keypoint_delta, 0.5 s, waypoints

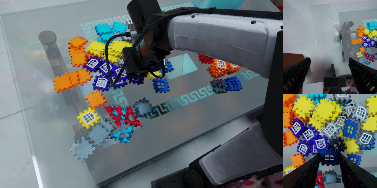R 61 483 344, -14 95 28, 95 5 31, 47. L -341 225 119, -18 87 45, 94 2 33, 94. Camera 543, 14 87 47, 99 -16 0

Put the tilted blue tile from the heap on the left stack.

R691477518536515455519510439 L500500500
